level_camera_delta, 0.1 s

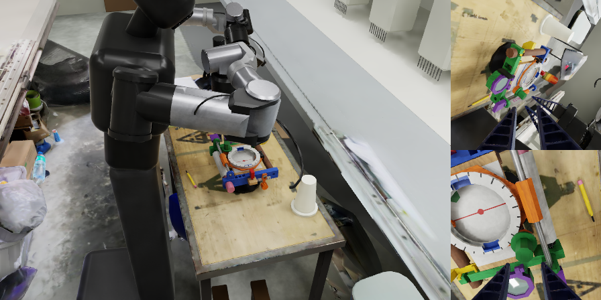R 0 735 1012, 1 100 0, -100 1 3, 33. L 72 679 1258, 20 57 -80, 57 -73 -37, 23. Camera 905, 0 62 79, 100 0 0

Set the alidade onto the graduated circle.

R502487500500500499501 L500500500500500500499
